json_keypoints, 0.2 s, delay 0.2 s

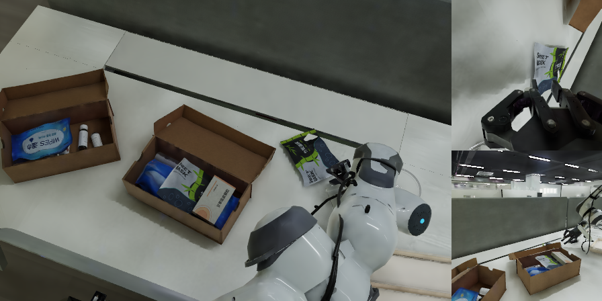R 673 -213 45, 49 54 -69, 46 51 73, 26. Camera -11 -160 1253, 47 17 -86, 34 -94 0
{"arm": {"points": [614.7, -277.1, 127.1, 662.9, -224.2, 28.1, 684.0, -200.9, 61.4]}}

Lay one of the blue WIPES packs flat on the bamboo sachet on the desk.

{"arm": {"points": [612.8, -279.0, 136.3, 660.2, -225.1, 37.4, 681.5, -201.6, 71.2]}}
